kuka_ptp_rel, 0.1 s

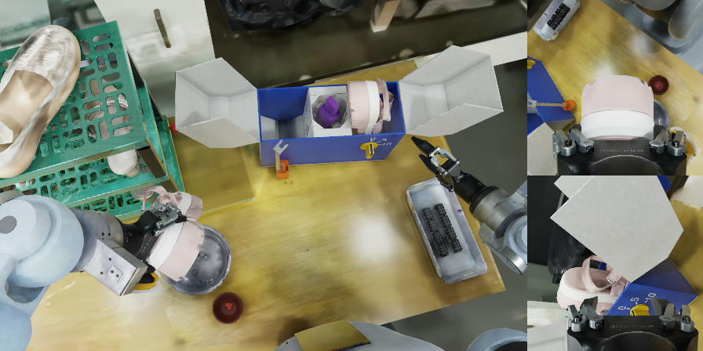R joints -116 40 61 126 126 -11 12, 402 -337 236, 85 27 -46, -33 -40 -86, 74. L joints 62 33 -45 -124 -42 -15 65, 307 188 413, 3 -34 -94, -65 71 -28, 82. Camera 170 71 1178, 26 -7 -96, -26 -97 0

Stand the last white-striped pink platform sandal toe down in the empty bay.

R: PTP_REL {A1 -0.35, A2 1.44, A3 0.24, A4 -0.99, A5 1.33, A6 -0.68, A7 -1.47}
R: GRIP(73.9)
L: PTP_REL {A1 1.26, A2 1.79, A3 -1.95, A4 1.37, A5 -3.00, A6 0.84, A7 -0.40}
L: GRIP(41.1)
